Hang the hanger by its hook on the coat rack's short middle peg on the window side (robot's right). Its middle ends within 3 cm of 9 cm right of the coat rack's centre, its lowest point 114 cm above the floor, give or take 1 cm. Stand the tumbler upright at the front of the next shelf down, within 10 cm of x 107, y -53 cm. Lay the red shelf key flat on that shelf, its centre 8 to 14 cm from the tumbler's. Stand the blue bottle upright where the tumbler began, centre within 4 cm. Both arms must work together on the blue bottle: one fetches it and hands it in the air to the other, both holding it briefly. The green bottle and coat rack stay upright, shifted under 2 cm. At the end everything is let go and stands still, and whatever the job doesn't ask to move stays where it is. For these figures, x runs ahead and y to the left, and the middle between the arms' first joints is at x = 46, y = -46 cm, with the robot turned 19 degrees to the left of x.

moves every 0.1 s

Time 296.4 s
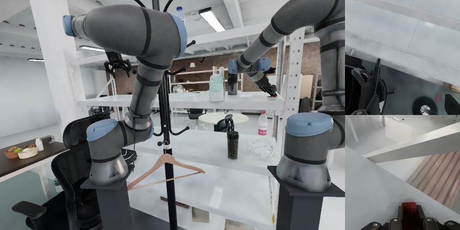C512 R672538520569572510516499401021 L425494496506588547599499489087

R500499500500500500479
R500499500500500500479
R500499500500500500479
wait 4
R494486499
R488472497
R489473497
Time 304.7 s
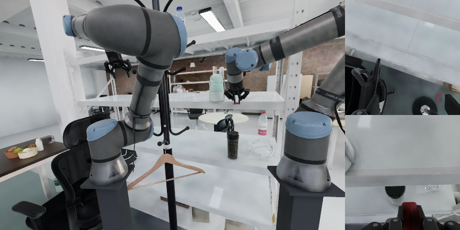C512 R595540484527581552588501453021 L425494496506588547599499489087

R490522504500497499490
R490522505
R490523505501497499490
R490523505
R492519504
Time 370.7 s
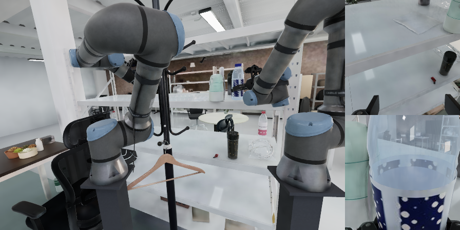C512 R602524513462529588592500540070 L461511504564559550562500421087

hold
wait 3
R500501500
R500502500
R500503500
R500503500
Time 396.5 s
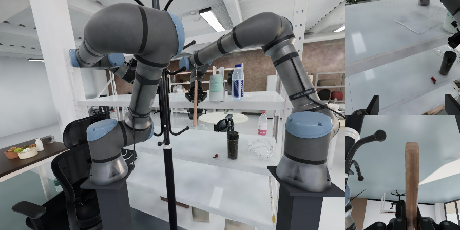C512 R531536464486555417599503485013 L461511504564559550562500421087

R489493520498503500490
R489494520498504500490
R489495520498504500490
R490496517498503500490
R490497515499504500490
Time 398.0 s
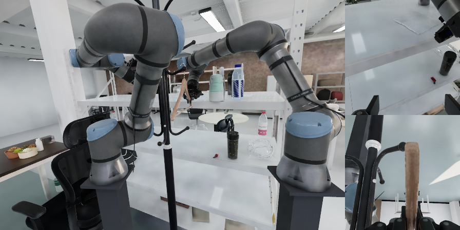C512 R522533476477555419596501473013 L461511504564559550562500421087

R497500505501504499490
R497500506502504499490
R498500505502505499490
R498500505502505499490
R498499505502505499490
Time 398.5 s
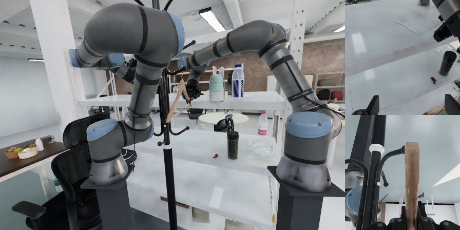C512 R521534478474556421595500469013 L461511504564559550562500421087

R498499504502504499490
R498499504502504499490
R499499504502504499490
R499499504502504499490
R499499504502504499490
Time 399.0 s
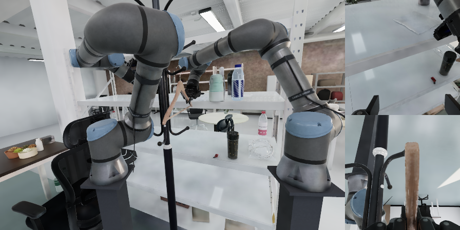C512 R521534479472558423594500466013 L461511504564559550562500421087

R499499504502504499490
R499499504502504499490
R498499504501504499490
R499499503501503499490
R499498502
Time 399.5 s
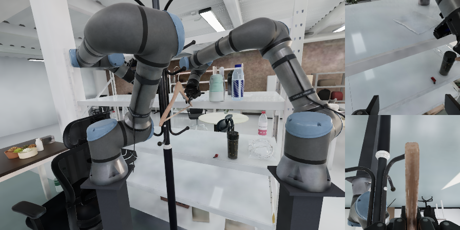C512 R520534480470559425593499462013 L461511504564559550562500421087

R500498501
hold
hold
hold
hold
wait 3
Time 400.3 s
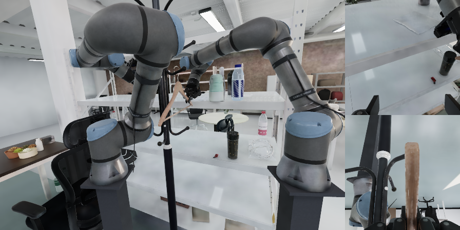C512 R520533480469560426592499461013 L461511504564559550562500421087

hold
R497501495
R495501490
R493501485
R492501482
R492501482
R492501483
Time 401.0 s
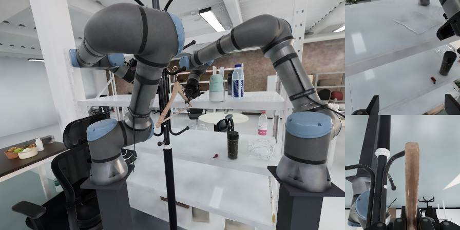C512 R519534476469560426592499461013 L461511504564559550562500421087

R493501484500501501490
R494501487
R495503489
R496505491
R496507493
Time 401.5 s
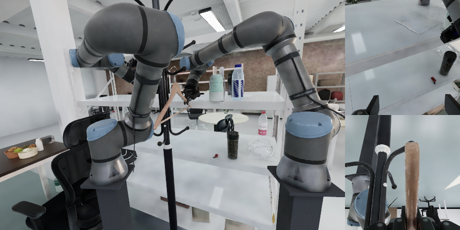C512 R517534473468560426592500460013 L461511504564559550562500421087

R497508494
R497507494
R497507495
R498506495
R498506496
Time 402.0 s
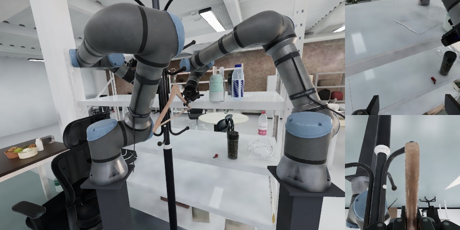C512 R516536471468560426592500460013 L461511504564559550562500421087

R498505496
R498505496
R498504497
R498504497
R498504497
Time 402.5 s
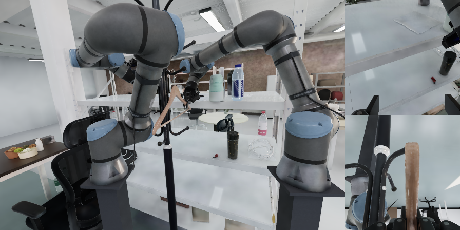C512 R516538470468560426592500460013 L461511504564559550562500421087

R498504497
R499504497
R499503497
R499503497
R498503498
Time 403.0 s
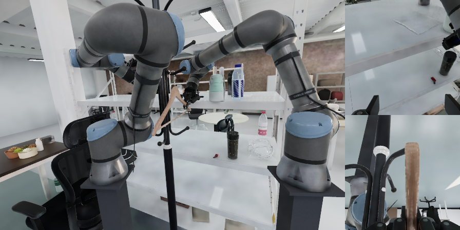C512 R516539469468560426592500460013 L461511504564559550562500421087

R498503498
R498504498
R499503498
R499502498
R499502499
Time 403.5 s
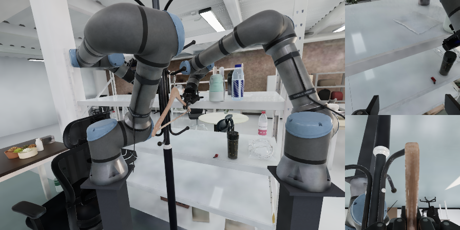C512 R515540469468560426592500460013 L461511504564559550562500421087

hold
hold
R499501499500499500540
R500500499500499500540
R500500500500499500540
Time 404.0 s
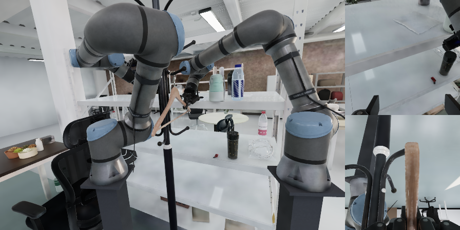C512 R515540469468560426592500460018 L461511504564559550562500421087

R500500500500500500540
R500500501500500500540
R500501500500500499540
R500501500500500500536
R500500500500500500535
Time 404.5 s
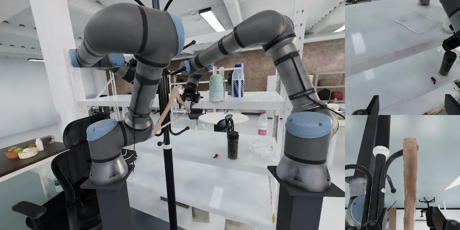C512 R515540469469560426592500461063 L461511504564559550562500421087

R500500500500500500524
R500500500500500500510
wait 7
R505492511
R510484522
R514477533
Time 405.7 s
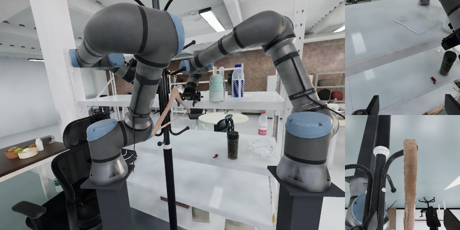C512 R516538471469560426592500461087 L461511504564559550562500421087

R518473540
R514478532
R511484523
R506491513
R504496507
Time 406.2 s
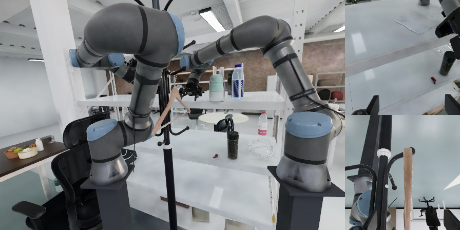C512 R520532479469560426592500461087 L461511504564559550562500421087

R502498503
R501499502
hold
hold
hold
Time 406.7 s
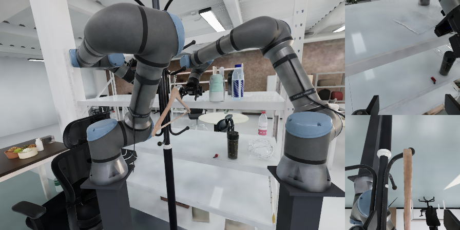C512 R520532480469560426592500461087 L461511504564559550562500421087

hold
hold
hold
hold
hold
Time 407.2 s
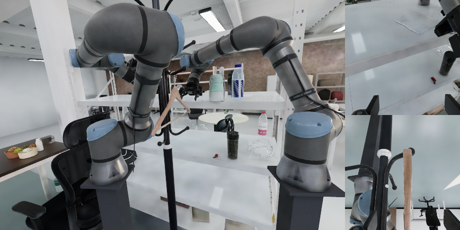C512 R520532480469560426592500461087 L461511504564559550562500421087

hold
hold
hold
hold
hold
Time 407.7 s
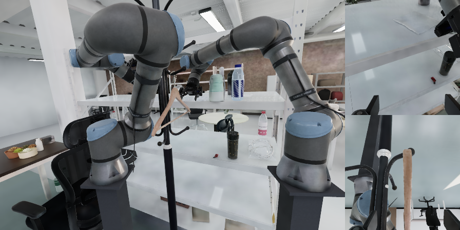C512 R520532480469560426592500461087 L461511504564559550562500421087

done
